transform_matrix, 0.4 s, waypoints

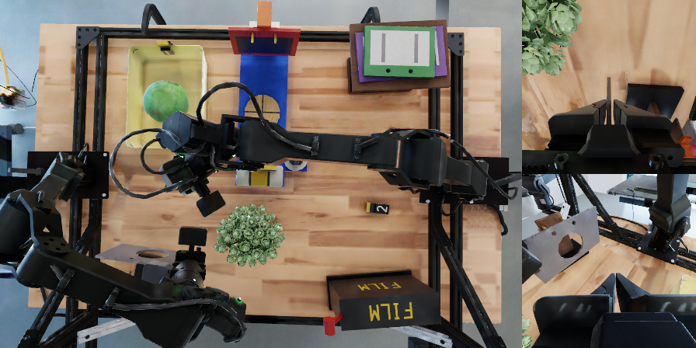R -26 190 162, -45 73 -52, 85 53 1, 0. L -192 160 99, 3 21 -98, -99 11 -1, 5. Camera -14 -5 737, 3 2 -100, 2 -100 -2
right matrix: -0.280 0.845 -0.455 -0.026 0.433 0.534 0.726 0.190 0.857 0.006 -0.516 0.162; gripper: 0.000
left matrix: -0.107 -0.994 0.034 -0.192 -0.970 0.112 0.214 0.160 -0.217 -0.010 -0.976 0.099; gripper: 0.005

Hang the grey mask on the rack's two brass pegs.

right matrix: -0.281 0.843 -0.459 -0.036 0.431 0.538 0.725 0.192 0.858 0.006 -0.514 0.158
left matrix: -0.118 -0.992 0.035 -0.198 -0.967 0.123 0.222 0.161 -0.225 -0.008 -0.974 0.097; gripper: 0.000
